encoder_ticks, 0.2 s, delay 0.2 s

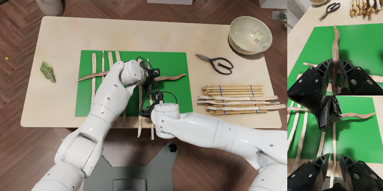R joints -23 -46 -9 -111 122 14 -64, 415 -93 46, 42 6 -90, 13 -99 0, 25. L joints 50 -99 -68 -48 43 22 -56, 563 -95 36, 31 -52 -79, -94 -25 -21, 15. Camera 150 11 890, 36 -7 -93, 3 -100 8
1790,1528,1949,785,3438,2212,1321,25,2614,916,1269,1504,2542,2296,1413,15

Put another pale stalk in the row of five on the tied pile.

1767,1517,1931,821,3403,2206,1358,26,2614,916,1269,1504,2542,2296,1413,0
